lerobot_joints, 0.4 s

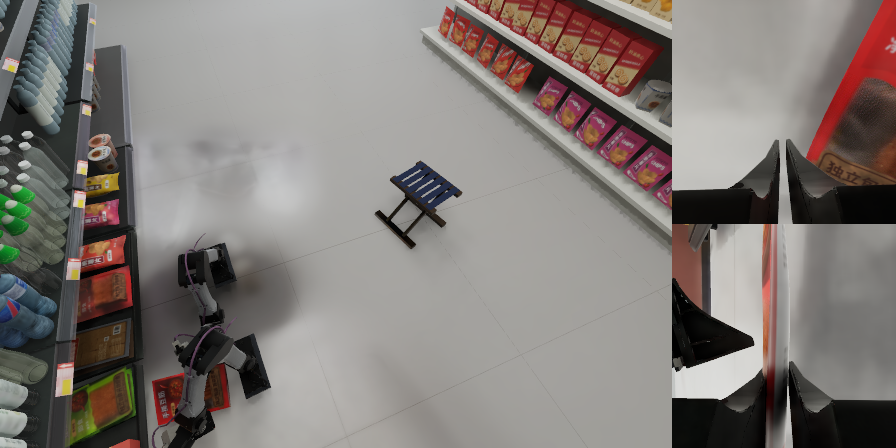R joints 77 127 53 48 33 83, 178 234 0, 70 61 -37, -1 -51 -86, 13. L joints 40 94 41 -31 15 33, 192 377 -24, 25 -13 -96, 9 -98 16, 4. Camera -166 713 1386, -25 -54 -80, -91 42 0
{"right_j1.pos": 77.1, "right_j2.pos": 127.0, "right_j3.pos": 52.6, "right_j4.pos": 48.0, "right_j5.pos": 33.2, "right_j6.pos": 83.0, "right_grip.pos": 14, "left_j1.pos": 40.2, "left_j2.pos": 93.6, "left_j3.pos": 40.6, "left_j4.pos": -30.7, "left_j5.pos": 15.4, "left_j6.pos": 32.8, "left_grip.pos": 5}

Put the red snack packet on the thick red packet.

{"right_j1.pos": 76.8, "right_j2.pos": 122.3, "right_j3.pos": 52.0, "right_j4.pos": 48.5, "right_j5.pos": 33.9, "right_j6.pos": 84.0, "right_grip.pos": 0, "left_j1.pos": 40.6, "left_j2.pos": 93.4, "left_j3.pos": 42.4, "left_j4.pos": -30.4, "left_j5.pos": 13.8, "left_j6.pos": 33.8, "left_grip.pos": 5}
